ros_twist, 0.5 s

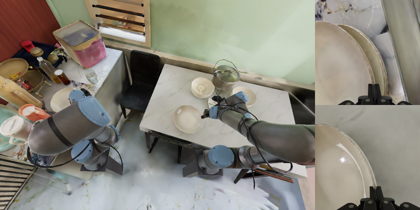R 311 -372 82, -3 53 -85, 6 -85 -53, 3. L 346 569 122, 29 45 -85, -44 -72 -53, 3. Camera -174 -13 1019, 52 -1 -85, 3 -100 3

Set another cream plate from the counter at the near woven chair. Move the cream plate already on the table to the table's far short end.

right_twist: {linear: {x: -0.001, y: -0.011, z: 0.038}, angular: {x: 0.00, y: 0.00, z: 0.00}}
right_gripper: {position: 0.000}
left_twist: {linear: {x: 0.001, y: -0.012, z: 0.041}, angular: {x: 0.00, y: -0.01, z: 0.00}}
left_gripper: {position: 0.000}
